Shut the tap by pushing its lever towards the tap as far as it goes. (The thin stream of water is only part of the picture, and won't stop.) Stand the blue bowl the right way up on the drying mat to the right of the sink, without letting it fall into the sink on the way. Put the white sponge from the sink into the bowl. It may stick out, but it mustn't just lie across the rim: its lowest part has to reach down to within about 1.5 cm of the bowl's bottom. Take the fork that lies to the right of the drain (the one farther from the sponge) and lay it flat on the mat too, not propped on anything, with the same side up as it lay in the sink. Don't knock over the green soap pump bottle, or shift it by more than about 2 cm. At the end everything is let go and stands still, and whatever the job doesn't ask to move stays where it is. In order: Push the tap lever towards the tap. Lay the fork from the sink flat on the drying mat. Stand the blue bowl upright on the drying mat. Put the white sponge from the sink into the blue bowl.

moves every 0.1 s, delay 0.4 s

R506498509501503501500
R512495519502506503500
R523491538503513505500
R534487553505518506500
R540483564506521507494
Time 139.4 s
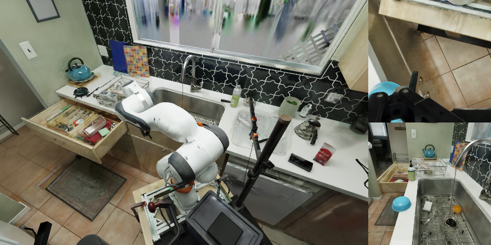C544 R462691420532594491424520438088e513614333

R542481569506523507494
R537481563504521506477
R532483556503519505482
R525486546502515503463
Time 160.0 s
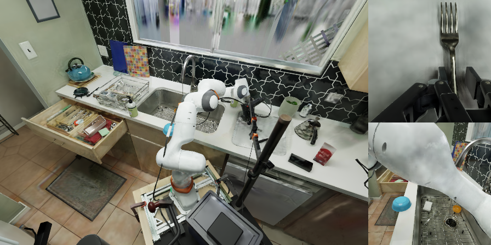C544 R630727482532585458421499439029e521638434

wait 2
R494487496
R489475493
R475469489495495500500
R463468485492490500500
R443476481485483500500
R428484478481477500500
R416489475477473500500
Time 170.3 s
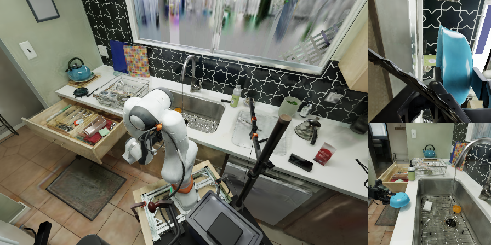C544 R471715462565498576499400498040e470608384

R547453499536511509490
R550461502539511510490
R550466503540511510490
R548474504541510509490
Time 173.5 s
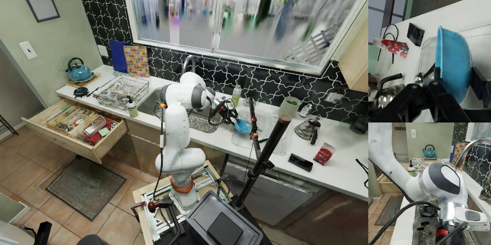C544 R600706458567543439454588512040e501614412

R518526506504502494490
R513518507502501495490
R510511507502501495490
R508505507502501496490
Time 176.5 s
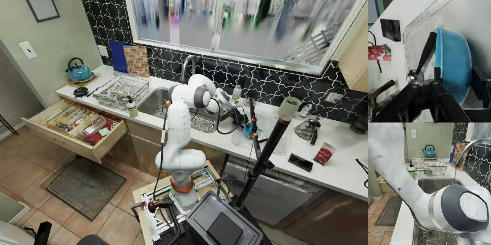C544 R615717459563553443461585535039e506619419

hold
hold
hold
hold
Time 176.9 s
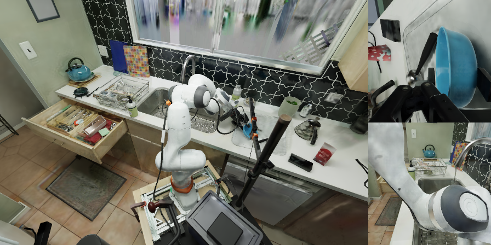C544 R615717459563553443461585535058e506619419

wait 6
R494500505
R487500511
R481500516
R478500520
R476492524
R476484527
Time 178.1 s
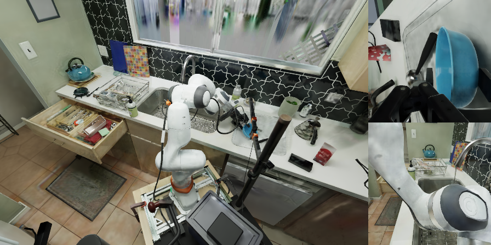C544 R614717460563553443460585535058e506619419

R474475528502502500500
R471469529502503501500
R464478528503505506500
R458489527504506511500
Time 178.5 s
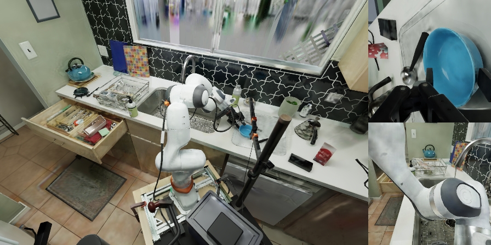C544 R606716465563553443460585534058e503619419

R446504529506508517500
R438514531507510522500
R432521533508512524500
R431526534508513525500
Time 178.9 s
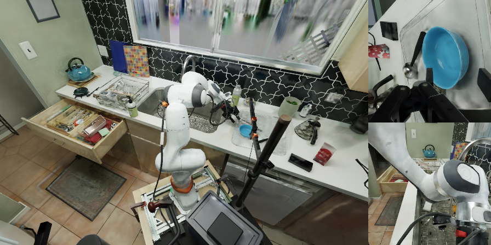C544 R594709473559557443458582539058e501618418

R433532534507513524500
R436537534507513524500
R438543533506514523495
R439546532506514522495
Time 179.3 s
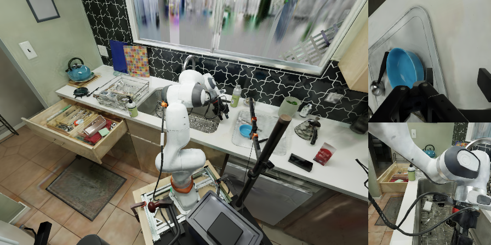C544 R571714481536574443445566552058e500618419

R441546530505515521474
R443545529504515521478
R444544530504516520460
R445544530503517520468
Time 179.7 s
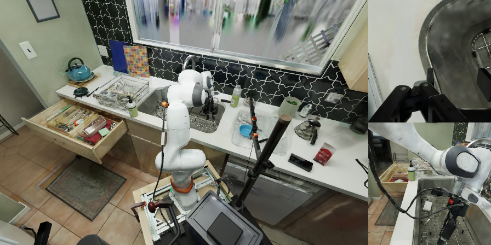C544 R545726489504585448438543566051e501621423

R444546532503518520469
R442548534502519520478
R441551535502519520488
R440552535501519519500
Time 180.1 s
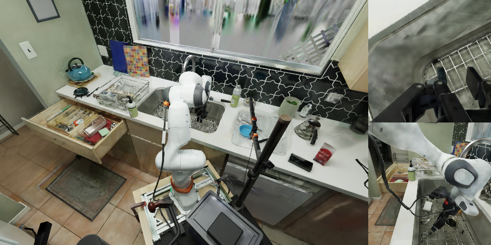C544 R524737495476585453440525576018e502625427

R440553535500518518500
R440552535499517518500
R439552536499516517500
R439551536498515516500
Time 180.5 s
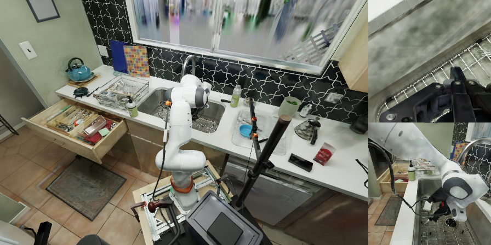C544 R505747502453579460448512585000e503631432

R441550535497513514500
R443549534497511513500
R456543531497510510500
R467537528497509508500
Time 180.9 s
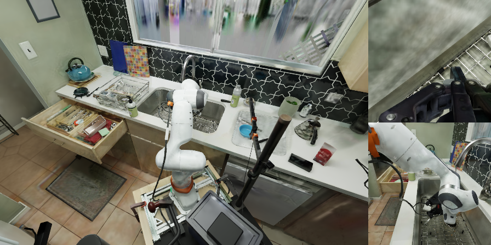C544 R483759509433567468459502591000e504639439

R486527522497507504500
R499519518497506502500
R506514515498505500500
R508512512498505500500
